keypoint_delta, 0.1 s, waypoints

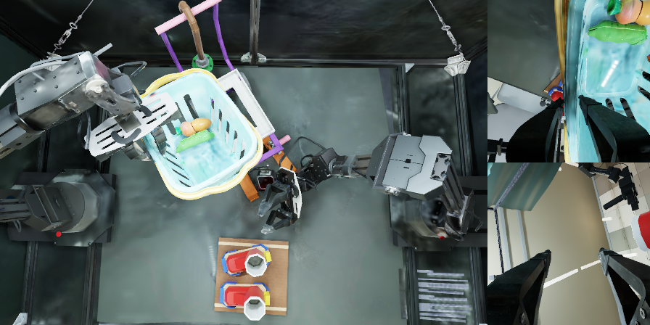R 36 698 -30, -68 -44 -58, 17 68 -71, 49. L -175 561 103, 8 96 -28, 83 9 54, 14. Camera 866, -1 99 15, 100 1 0

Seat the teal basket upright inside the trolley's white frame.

R500500500499496504501502497 L539527529490504514514508530
